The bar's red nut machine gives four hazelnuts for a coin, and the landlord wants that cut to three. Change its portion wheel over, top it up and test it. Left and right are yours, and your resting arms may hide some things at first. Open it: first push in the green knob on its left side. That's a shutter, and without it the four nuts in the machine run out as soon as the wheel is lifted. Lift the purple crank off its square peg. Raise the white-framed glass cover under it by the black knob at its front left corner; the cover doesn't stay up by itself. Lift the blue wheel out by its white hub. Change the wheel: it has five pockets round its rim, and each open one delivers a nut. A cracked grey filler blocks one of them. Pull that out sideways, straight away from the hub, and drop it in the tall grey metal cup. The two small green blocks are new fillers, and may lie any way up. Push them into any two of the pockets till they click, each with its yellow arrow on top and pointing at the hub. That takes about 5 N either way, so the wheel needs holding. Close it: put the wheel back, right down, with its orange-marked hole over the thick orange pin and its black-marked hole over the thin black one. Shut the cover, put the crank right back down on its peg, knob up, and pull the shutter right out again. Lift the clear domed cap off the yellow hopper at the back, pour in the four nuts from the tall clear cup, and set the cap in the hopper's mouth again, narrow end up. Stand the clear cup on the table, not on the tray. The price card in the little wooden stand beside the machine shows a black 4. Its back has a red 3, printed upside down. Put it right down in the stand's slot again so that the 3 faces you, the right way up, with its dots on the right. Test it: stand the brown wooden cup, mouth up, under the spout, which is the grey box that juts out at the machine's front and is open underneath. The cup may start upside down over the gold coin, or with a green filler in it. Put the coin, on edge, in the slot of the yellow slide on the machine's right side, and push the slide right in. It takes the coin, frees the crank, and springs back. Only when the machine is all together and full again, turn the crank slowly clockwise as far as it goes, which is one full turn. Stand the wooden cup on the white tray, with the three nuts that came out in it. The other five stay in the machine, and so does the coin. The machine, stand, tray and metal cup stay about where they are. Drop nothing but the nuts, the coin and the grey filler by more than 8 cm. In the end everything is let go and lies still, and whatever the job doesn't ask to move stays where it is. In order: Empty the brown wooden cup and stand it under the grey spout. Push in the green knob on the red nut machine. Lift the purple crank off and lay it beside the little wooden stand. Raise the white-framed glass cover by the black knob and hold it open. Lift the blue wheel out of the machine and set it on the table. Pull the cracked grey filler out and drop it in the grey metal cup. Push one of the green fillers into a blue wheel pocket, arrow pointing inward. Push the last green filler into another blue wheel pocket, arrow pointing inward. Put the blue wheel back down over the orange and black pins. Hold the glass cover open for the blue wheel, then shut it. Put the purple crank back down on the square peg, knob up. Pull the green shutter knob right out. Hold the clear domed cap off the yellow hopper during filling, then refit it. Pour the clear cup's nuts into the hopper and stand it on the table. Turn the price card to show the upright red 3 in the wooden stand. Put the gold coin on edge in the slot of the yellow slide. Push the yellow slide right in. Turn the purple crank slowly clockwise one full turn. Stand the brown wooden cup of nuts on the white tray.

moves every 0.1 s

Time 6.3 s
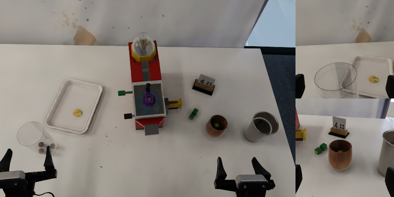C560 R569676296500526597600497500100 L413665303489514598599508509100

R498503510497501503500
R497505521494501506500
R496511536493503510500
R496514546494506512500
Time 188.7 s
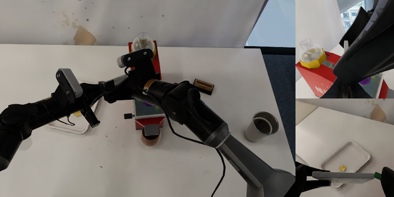C560 R480627338434548558574530560089 L472632336577531556553517417006

hold
hold
R500500499500500500467
R500500499500500500467
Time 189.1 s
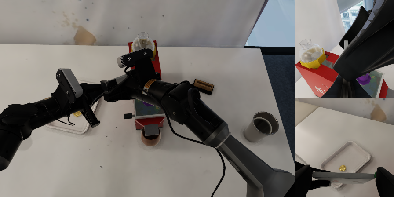C560 R480627338434548558574530560071 L472632336577531556553517417006

R501500500500500500480
R501500500500500500492
R501500500500500500492
R501500500500500500492
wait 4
L500500500500500499523
L500500500500500499523
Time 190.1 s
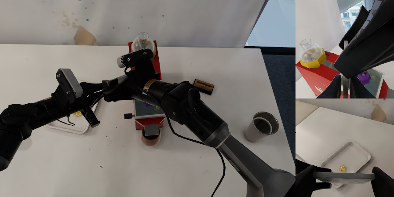C560 R479627337434548557574530560065 L472632336577531556553517417018

L500500500500500500516
hold
hold
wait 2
L487495491
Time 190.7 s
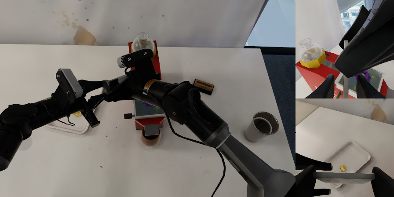C560 R480627337434548557574530560065 L472632336577531556553517417027

L475491481
L469490476499501500529
L471494474498501501529
R508504508499504499490 L477508486493500504516
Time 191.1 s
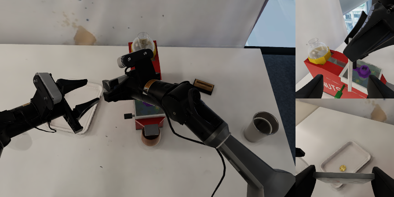C560 R480627338434548558574530560065 L462627330576530557555517418055

R515507516499507498490 L481521498488498507500
R530513530498513497490 L477539513481494511500
R542520540497518495490 L472551523475491514500
R553526548497522494490 L465564530470488517500
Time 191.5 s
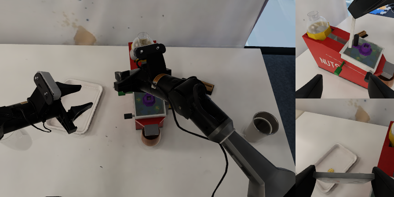C560 R490629346444550566583530548065 L455639333569550553557508419056

R558531552496524494490 L461571533468487518500
R560535552496524494490 L459575534468485519500
R561535551496523494490 L460576532469485519500
R562537547496523494490 L461576530471484519500
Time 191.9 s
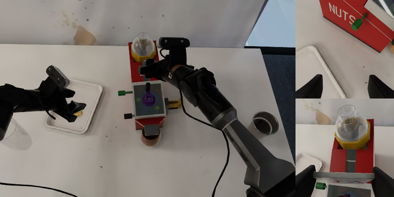C560 R510639362466556575594527522065 L443663343548579539569493428056

R562539544496522494490 L461575529472483519500
R562543541496522495490 L464572527475484519500
R562545539496521495490 L465568525478484519500
R562548535495520495490 L471557521483486516500
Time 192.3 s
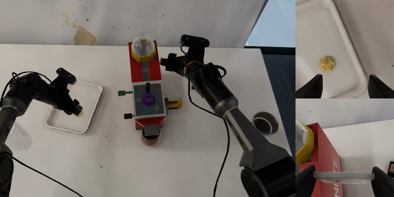C560 R528650373486561578597523499065 L434683350528594522581489442056

R562550532495519495490 L475547518487488514500
R561552528495518495490 L481533514492492510500
R561554526495517495490 L486524511495494508500
R557552522495516495490 L491513507498497505500
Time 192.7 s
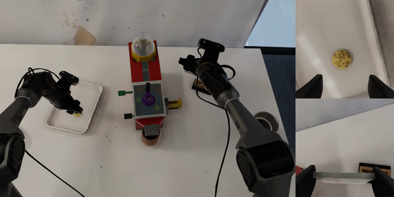C560 R551668384508566574595518474065 L427697354514598511588493453056

R554549519495514496490 L495506505499499503500
R541543513497510497490 L497503504
R529537509498507498490 L498502503
R514532506499503498490 L498503502
